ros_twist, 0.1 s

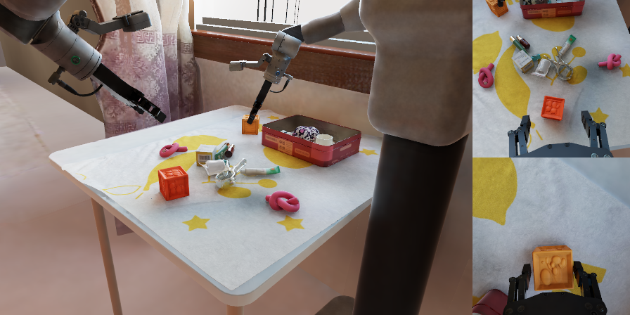R 581 -135 53, 31 27 -91, 66 -76 0, 61. L 383 327 199, 1 -71 -71, -100 -2 1, 72. Camera -225 623 384, 70 -60 -40, -65 -76 0

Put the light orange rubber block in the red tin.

right_twist: {linear: {x: 0.000, y: 0.000, z: 0.000}, angular: {x: 0.00, y: 0.00, z: 0.00}}
right_gripper: {position: 0.045}
left_twist: {linear: {x: 0.000, y: 0.000, z: 0.000}, angular: {x: 0.00, y: 0.00, z: 0.00}}
left_gripper: {position: 0.072}
